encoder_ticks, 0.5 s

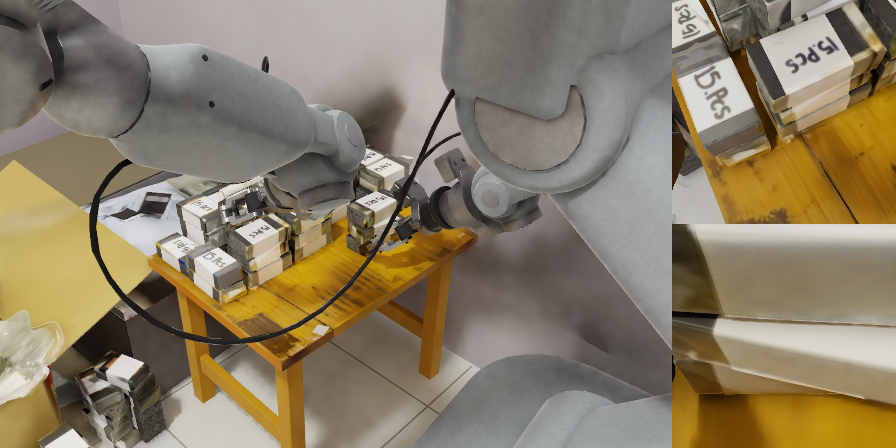R joints -89 90 27 77 3 1 5, 329 -195 15, 74 -4 -67, -5 -100 0, 100. L joints 20 -46 81 -107 -67 -6 -48, 352 47 167, 61 -33 -72, -47 -88 0, 100. Camera -244 595 679, 54 -64 -55, -76 -65 0
1030,3067,2352,2922,2088,2063,2105,100,2276,1522,2973,827,1281,1983,1506,100

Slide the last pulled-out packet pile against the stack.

942,3051,2336,3090,2109,1920,2128,100,2276,1522,2973,827,1281,1983,1506,100
